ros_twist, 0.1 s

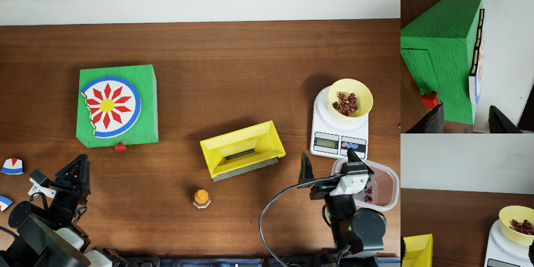R 243 -233 191, 99 7 -7, 7 -100 0, 95. L 256 342 103, 96 -21 -18, 17 -7 98, 39. Camera 28 40 906, 35 1 -94, -1 -100 -1

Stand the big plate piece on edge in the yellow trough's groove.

right_twist: {linear: {x: 0.000, y: 0.000, z: 0.000}, angular: {x: 0.00, y: 0.00, z: 0.00}}
right_gripper: {position: 0.095}
left_twist: {linear: {x: 0.000, y: 0.000, z: 0.000}, angular: {x: 0.00, y: 0.00, z: 0.00}}
left_gripper: {position: 0.039}
